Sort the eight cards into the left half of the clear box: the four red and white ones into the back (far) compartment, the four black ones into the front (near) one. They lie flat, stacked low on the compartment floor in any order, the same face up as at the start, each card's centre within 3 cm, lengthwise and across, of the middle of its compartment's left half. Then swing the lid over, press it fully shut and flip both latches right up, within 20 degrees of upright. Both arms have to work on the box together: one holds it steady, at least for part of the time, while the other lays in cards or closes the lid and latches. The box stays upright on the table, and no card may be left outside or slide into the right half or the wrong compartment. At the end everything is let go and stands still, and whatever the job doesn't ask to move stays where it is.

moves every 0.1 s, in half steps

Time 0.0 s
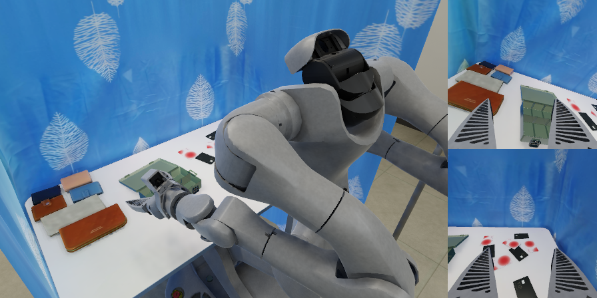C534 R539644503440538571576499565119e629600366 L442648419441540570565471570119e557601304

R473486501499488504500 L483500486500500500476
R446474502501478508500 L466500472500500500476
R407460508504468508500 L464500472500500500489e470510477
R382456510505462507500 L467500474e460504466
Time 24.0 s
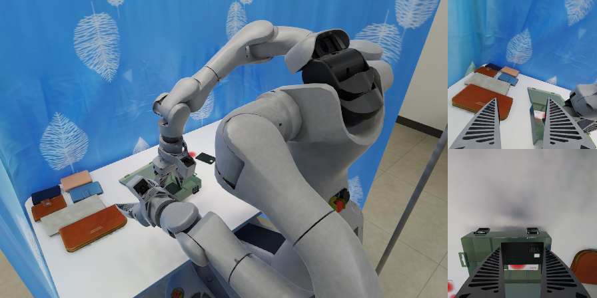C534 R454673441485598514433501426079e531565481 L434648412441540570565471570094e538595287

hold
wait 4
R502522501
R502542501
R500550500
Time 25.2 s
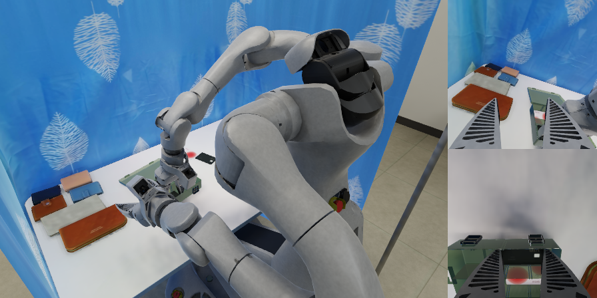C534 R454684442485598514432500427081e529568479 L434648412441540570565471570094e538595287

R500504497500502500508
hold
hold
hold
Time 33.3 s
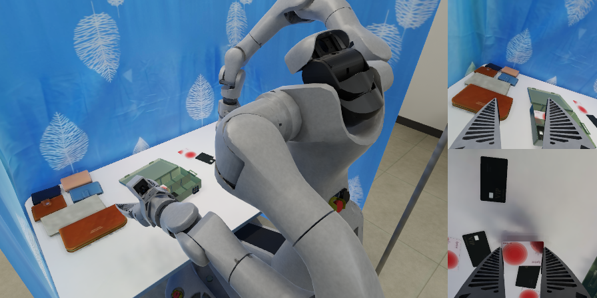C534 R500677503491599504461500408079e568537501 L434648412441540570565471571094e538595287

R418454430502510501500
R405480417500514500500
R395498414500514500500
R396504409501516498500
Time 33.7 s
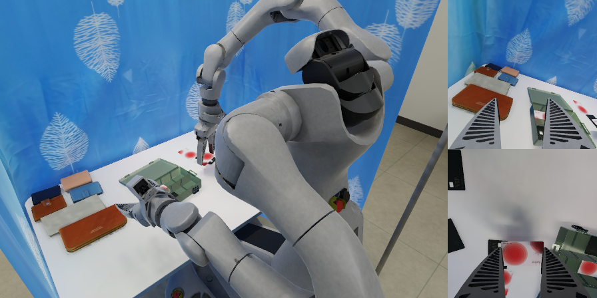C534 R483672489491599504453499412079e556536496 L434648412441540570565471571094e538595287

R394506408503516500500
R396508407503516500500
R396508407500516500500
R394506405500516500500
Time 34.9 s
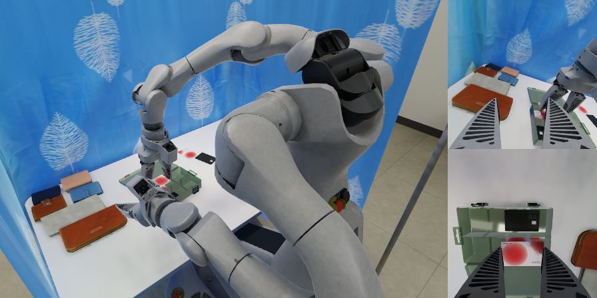C534 R442673452492599507434500425079e524562471 L434648412441540570565471571094e538595287

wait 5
R500520497500504500500
R500538494
R500548497
R500548500
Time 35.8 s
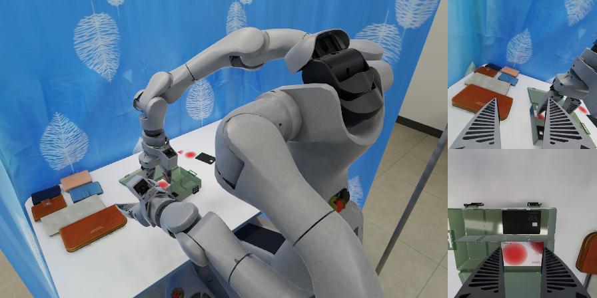C534 R442680452493599507433500426079e523566470 L434648412441540570565471571094e538595287

R500538500e504546501
R500528497e506544502
R504520498498504499514
R502508501500504500508
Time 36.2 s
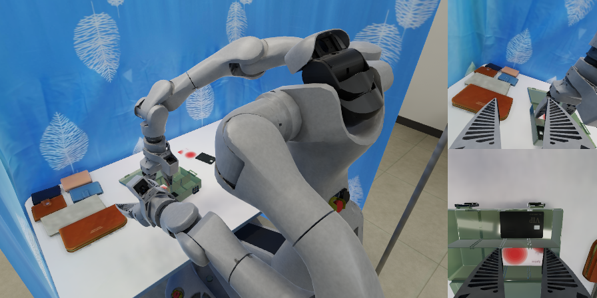C534 R442684452493599507433501426085e524572470 L434648412441540570565471571094e538595287

R497500500499502502505
hold
hold
hold
R498476499
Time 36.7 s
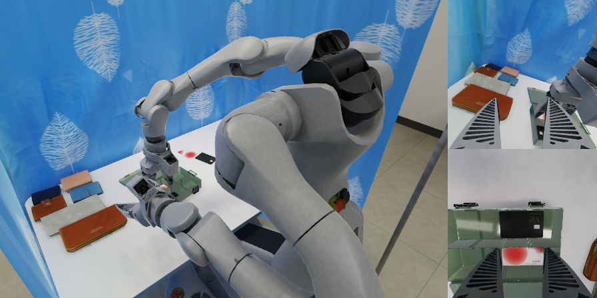C534 R442684452493599507432500427088e524572470 L434648412441540570565471571094e538595287

R498450499
R497424503
R498412506
R498424506
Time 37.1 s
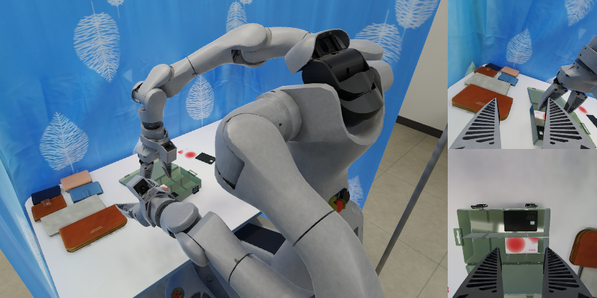C534 R442670451492599507432500427088e525564472 L434648412441540570565471571094e538595287

R500440506
R502468501
R502488501
hold
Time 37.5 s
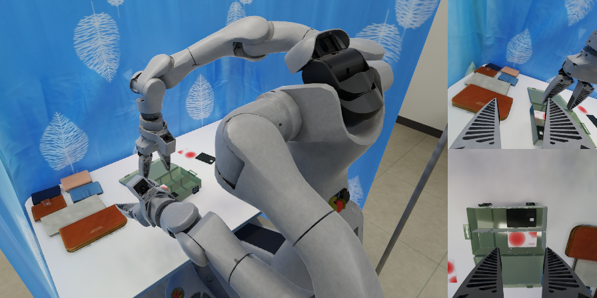C534 R442664452492599507432500427088e525560473 L434648412441540570565471571094e538595287

hold
hold
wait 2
R508502522501506498500e505494510
R529508587504522498500e527478539
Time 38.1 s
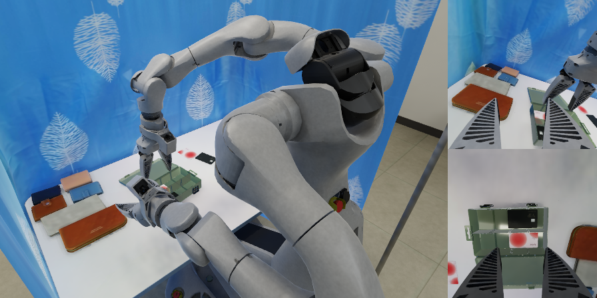C534 R442664453493600507431500427088e525559473 L434648412441540570565471571094e538595287

R561516675507542501500e560456574
R602514741507562501500e594436600
R649508770506576502500e625426603
R685504758503586505500e647424593
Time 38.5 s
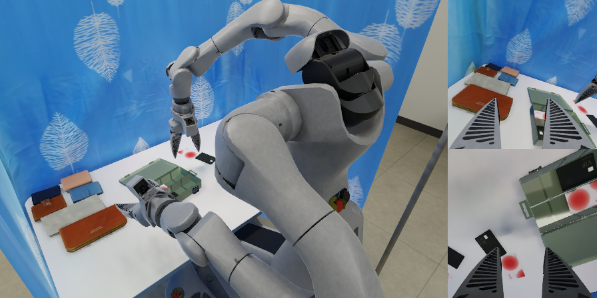C534 R469670500499599513406503465088e545547492 L434648412441540570565471571094e538595287

R708506718500588506500e657434575
R704508662498580506500e649450550
R670510602498562506500e623466531
R607506554499540504500e579480515
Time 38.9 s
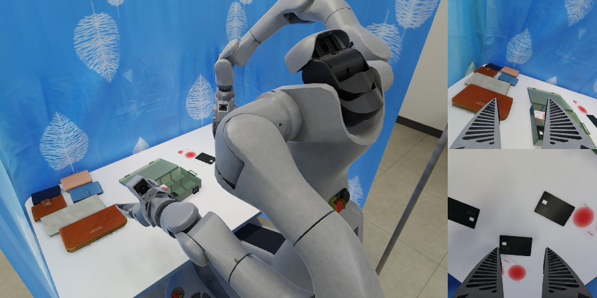C534 R506673528502599511401501513088e571538502 L434648412441540570565471571094e538595287

R542500522500518503500e533492504
R508498509
R503500505
R503502505
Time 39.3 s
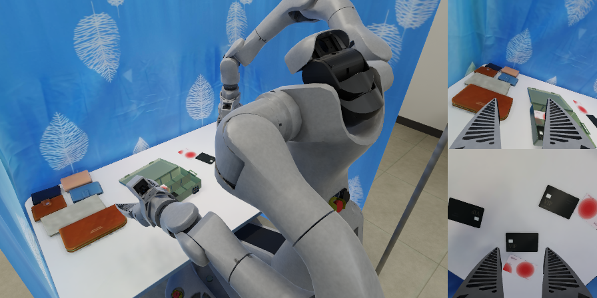C534 R509673530502599510402500518088e574537503 L434648412441540570565471571094e538595287

R503502505
R502502504
hold
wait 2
R500524500
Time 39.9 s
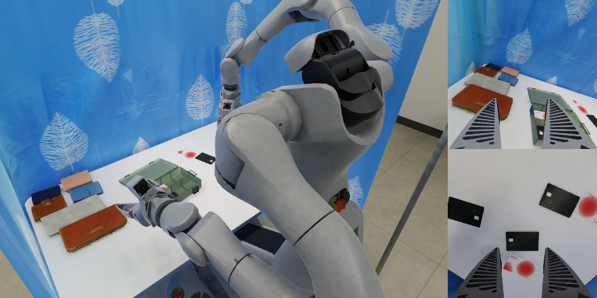C534 R509673530502599511402500519088e574538503 L434648412441540570565471571094e538595287

R500548500
R501554498
R503548500
R502534501
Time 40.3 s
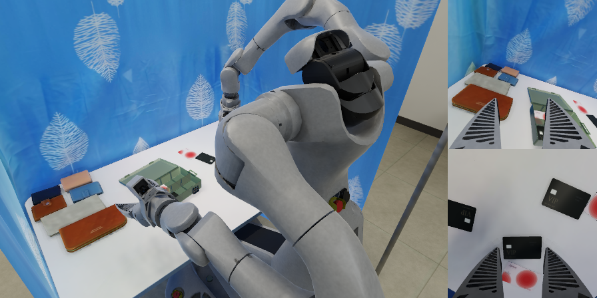C534 R509682530502599510402500519088e572543504 L434648412441540570565471571094e538595287

R500524500e502526507
R499516502e505522507
R501512498
R500508500
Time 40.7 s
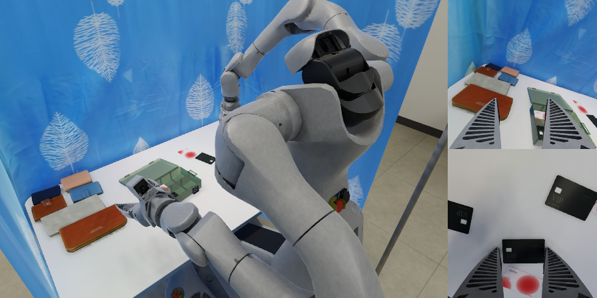C534 R509686530502599510402500519088e573546505 L434648412441540570565471571094e538595287

R497506500
R496504502
R495504503
R496504502
R497498500
hold
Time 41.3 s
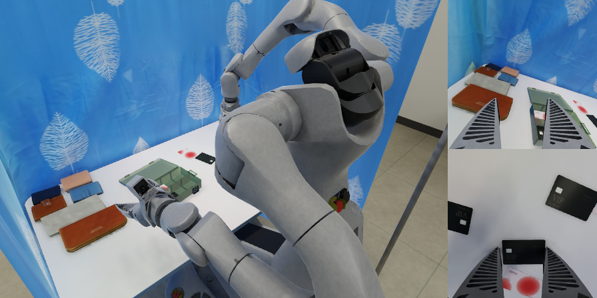C534 R509686530502599510402500519087e572547505 L434648412441540570565471571094e538595287

Re502508501
Re502510501
hold
hold
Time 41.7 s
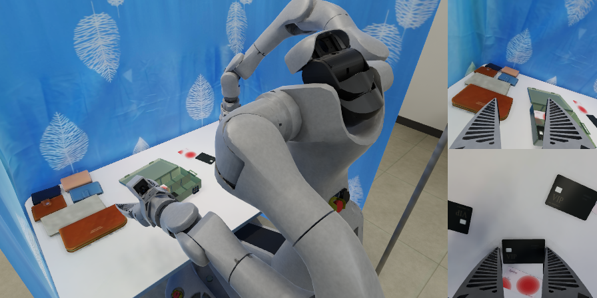C534 R509686530502599511402500519087e573547505 L434648412441540570565471571094e538595287

R498496499
R498494499
R500494500500498500487
R499494502500498500487
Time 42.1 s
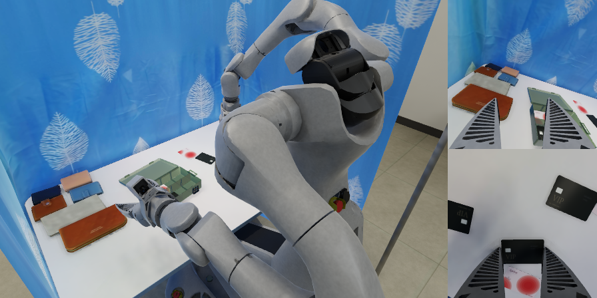C534 R510685530502599511402500519078e573547505 L434648412441540570565471571094e538595287

R500496500500500500493
R498498499
hold
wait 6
R501494498
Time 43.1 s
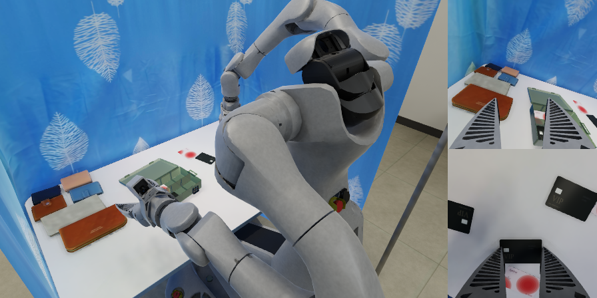C534 R509685530502599511402500519074e574547505 L434648412441540570565471571094e538595287

R503488497
R501486498500500500513
R502488501500500500513
R504498501499500502508
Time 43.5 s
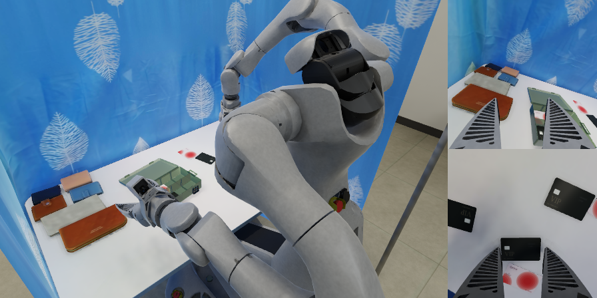C534 R509683530502599511402500519085e574545505 L434648412441540570565471571094e538595287

R508508499
R508512499
R506512500
R504512498
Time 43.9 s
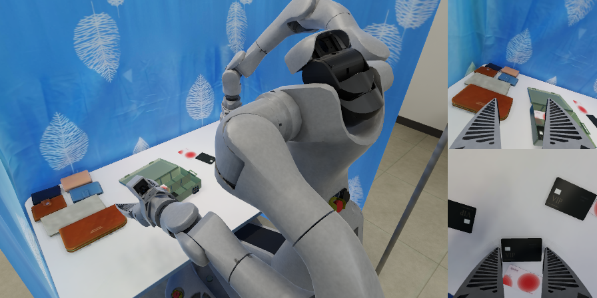C534 R510684530501599510402499519086e575546505 L434648412441540570565471571094e538595287

R506512500
R503512500
R504510501
R504508501
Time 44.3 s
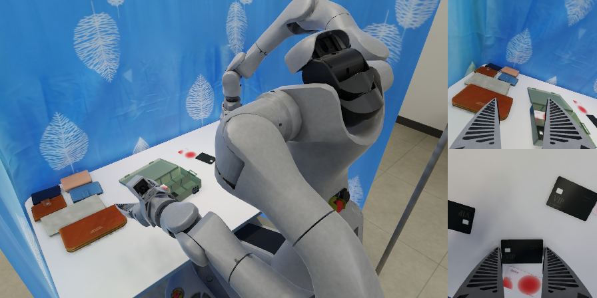C534 R510685530501599510402499519086e575547505 L434648412441540570565471571094e538595287

R503506500
R503504500
R504504501
R503504503
R500502500
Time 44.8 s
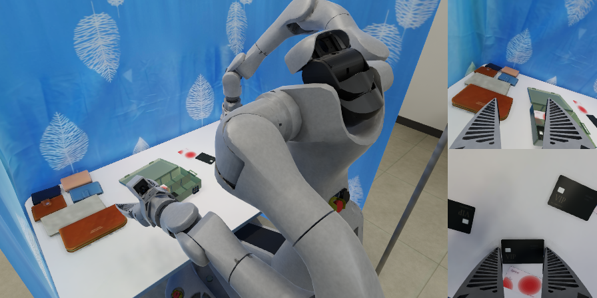C534 R510686530501599510402499519086e575547505 L434648412441540570565471571094e538595287

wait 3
R501496498
R501494498
R500494500502500501488
R502496501502500501488
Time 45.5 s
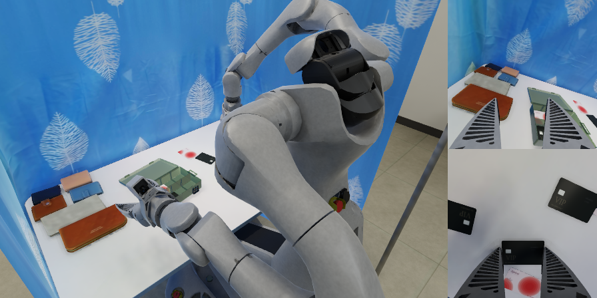C534 R510685529501599510402499518078e575546505 L434648412441540570565471571094e538595287

R502496504502500501493
R500498506
R499498504
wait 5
R501494498
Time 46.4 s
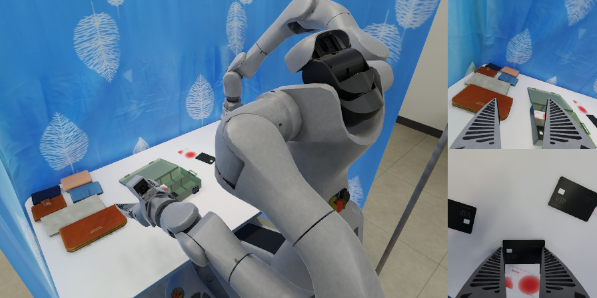C534 R511685530501599511402499518074e575546505 L434648412441540570565471571094e538595287

R501490498
R501488498498500499513
R504490498498500499513
R498498499498500499509
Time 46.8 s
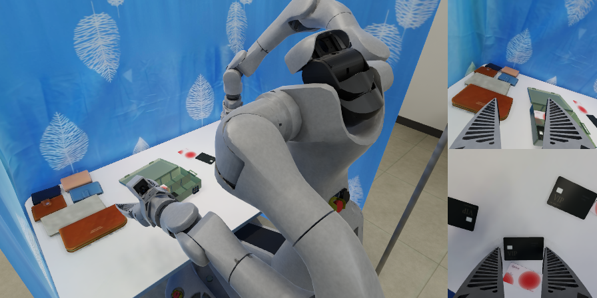C534 R511683531501599511402499518085e576545505 L434648412441540570565471571094e538595287

R496504499
R495510496
R496512492
R498512490
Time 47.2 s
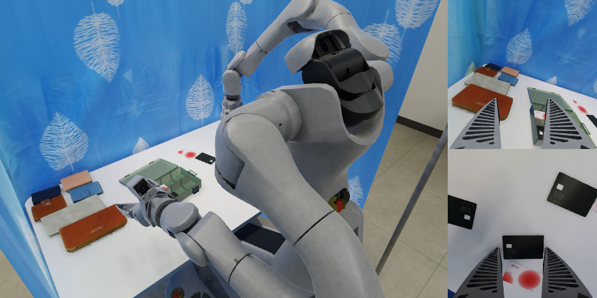C534 R511684532502599511402500519086e575546505 L434648412441540570565471571094e538595287

R496510489
R496510489
R496510492
R498506493
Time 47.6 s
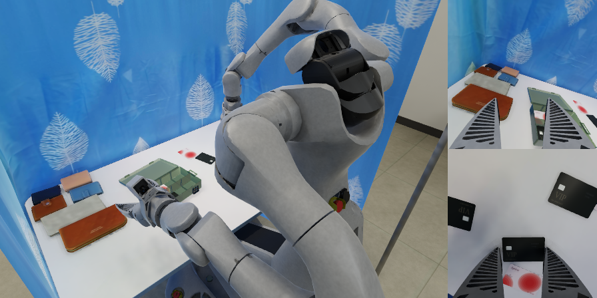C534 R511686531502599511402500519086e575547505 L434648412441540570565471571094e538595287

R496504492
R496502492
R496502492
R498502493
R498502493
R498502496
R498502496
hold
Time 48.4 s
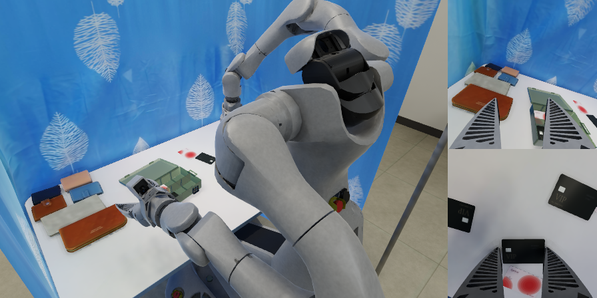C534 R510686530502599510402500518086e574547505 L434648412441540570565471571094e538595287

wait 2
R500496500
R501492498
R503494500500500500487
R502496501501500498487
R503498503501500498493
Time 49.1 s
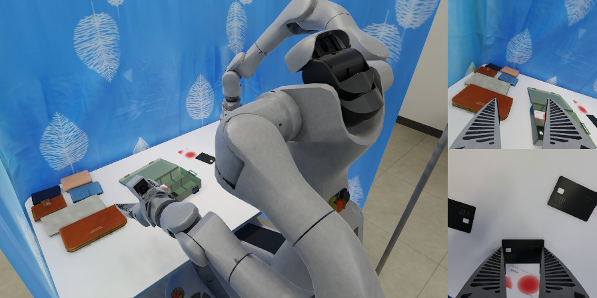C534 R510685530502599510402500518073e574547505 L434648412441540570565471571094e538595287

hold
R503498503
R503498503
R503498503
hold
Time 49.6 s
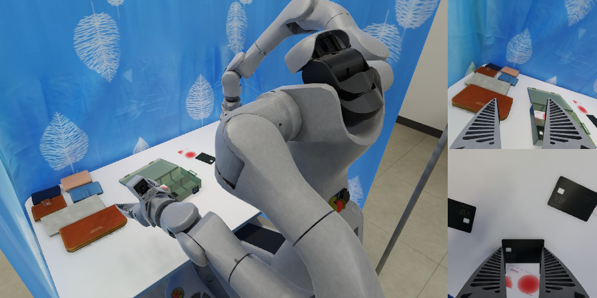C534 R510685530502599511402500518073e574546505 L434648412441540570565471571094e538595287

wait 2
R503494500
R503488500
R503488500500500500514
R500490500500500500514
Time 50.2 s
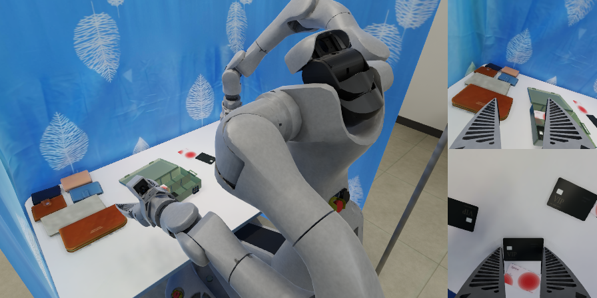C534 R510683530502599511402500518081e575545505 L434648412441540570565471571094e538595287

R500498500498500499509
R497506500
R497512497
R497512495
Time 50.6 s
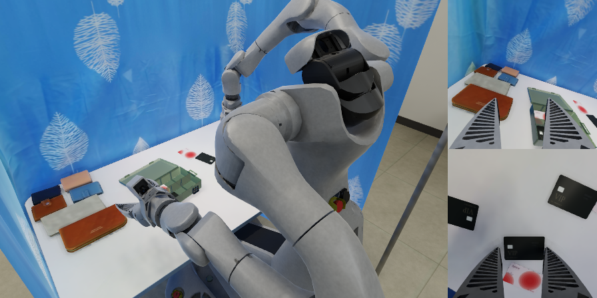C534 R511684531503599511402501518086e575546505 L434648412441540570565471571094e538595287

R497510495
R494510495
R495510496
R495508496
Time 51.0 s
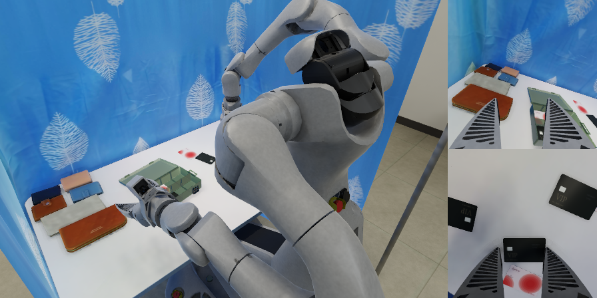C534 R511685530503599511402501518086e574547505 L434648412441540570565471571094e538595287

R495506496
R495504496
R496502499
R496502499
R496502499
R495502496
R495502496
hold
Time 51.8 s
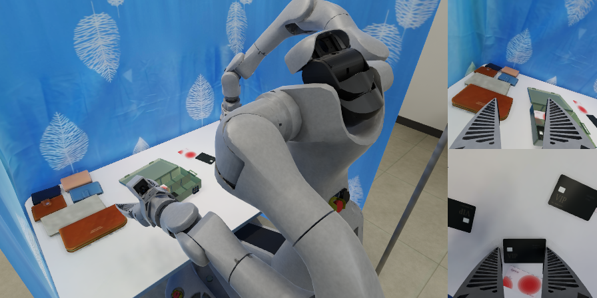C534 R510686530503599510402501518086e574547505 L434648412441540570565471571094e538595287

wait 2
R500496497
R500492497
R497492497
R494492500
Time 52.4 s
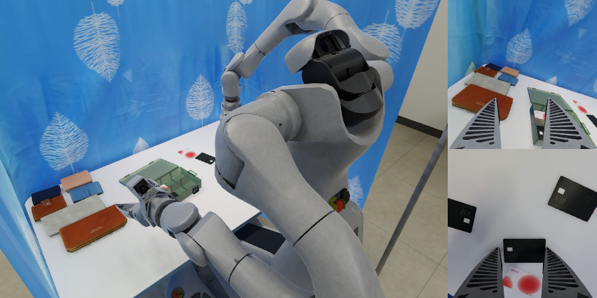C534 R510685530503599510402501518086e574547505 L434648412441540570565471571094e538595287

R494494500
R497496500
hold
hold
R496500499
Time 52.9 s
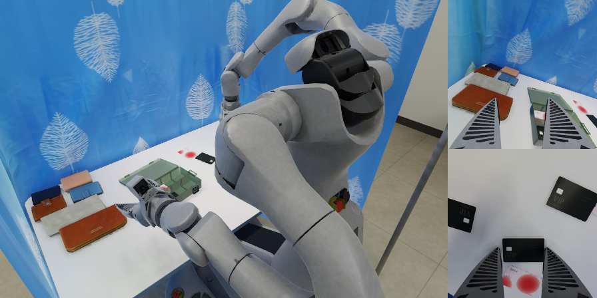C534 R510685530503599510402501518086e574547505 L434648412441540570565471571094e538595287

R496502499
R497506500
R501510498
R500510497
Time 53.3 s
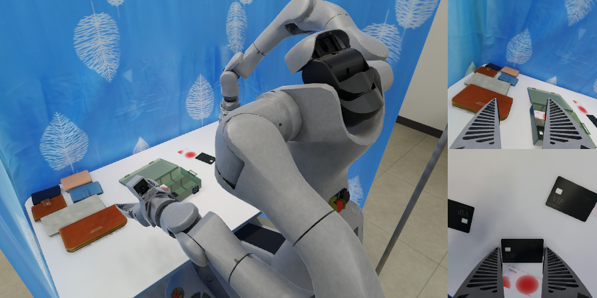C534 R509685530503599510402501518086e573547505 L434648412441540570565471571094e538595287

R498508499
R500506500
hold
hold
hold
R500500500
R500496500
R500496500
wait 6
R500500500500500503500
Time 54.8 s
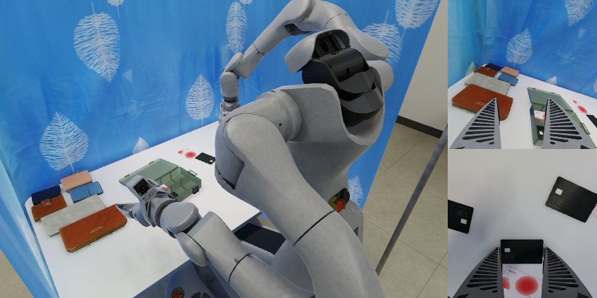C534 R509686530503599510402501517086e573547505 L434648412441540570565471571094e538595287

hold
R502500504502500501488
R503502505503500500488
R502502504500500500493
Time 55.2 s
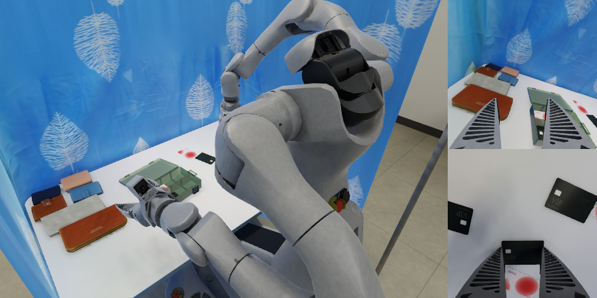C534 R509685529502599510402500518074e574547505 L434648412441540570565471571094e538595287

hold
hold
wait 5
R500496497
R500492497
